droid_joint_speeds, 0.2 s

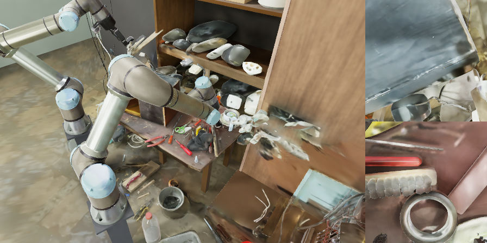R joints 97 -54 94 -154 -98 39, 730 -123 68, 41 -8 -91, 52 84 16, 69. L joints 73 -126 112 -104 -82 -16, 377 370 437, 49 1 -87, -3 100 -1, 88. Camera 3 -892 947, 40 64 -65, 86 -52 1

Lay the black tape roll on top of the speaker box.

[-0.01, 0.10, 0.02, -0.11, 0.03, -0.07, 0.22, 0.00, 0.00, 0.00, 0.00, 0.00, 0.00, 0.00]
